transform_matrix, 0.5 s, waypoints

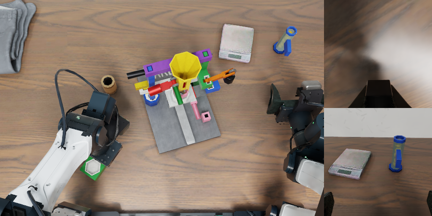R 351 -308 138, 97 4 -23, 4 -100 1, 90. L 195 195 64, 2 -1 -100, -55 -83 0, 18. Camera 22 38 925, 33 0 -95, 0 -100 0
right matrix: 0.233 0.043 0.972 0.351 0.020 -0.999 0.039 -0.308 0.972 0.010 -0.233 0.138; gripper: 0.090
left matrix: 0.834 -0.551 0.021 0.195 -0.551 -0.835 -0.011 0.195 0.024 -0.003 -1.000 0.064; gripper: 0.018

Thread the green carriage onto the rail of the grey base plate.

right matrix: 0.234 0.043 0.971 0.350 0.020 -0.999 0.039 -0.308 0.972 0.010 -0.235 0.138; gripper: 0.091
left matrix: 0.543 -0.839 0.024 0.186 -0.840 -0.543 -0.009 0.151 0.020 -0.015 -1.000 0.066; gripper: 0.000
